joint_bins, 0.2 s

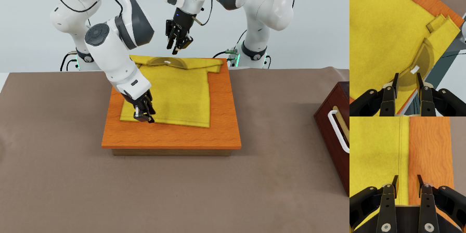R joints 59 4 -33 -121 26 134 -73, 513 -92 147, 5 34 -94, 99 -12 1, 34. L joints -63 -27 -1 -146 -4 140 -2, 232 -10 203, 12 -32 -94, -83 -55 8, 34. Camera 1051 -40 870, -59 3 -80, 4 100 1

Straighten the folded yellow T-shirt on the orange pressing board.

128 128 128 128 128 128 128 99 116 132 137 128 123 138 159 99
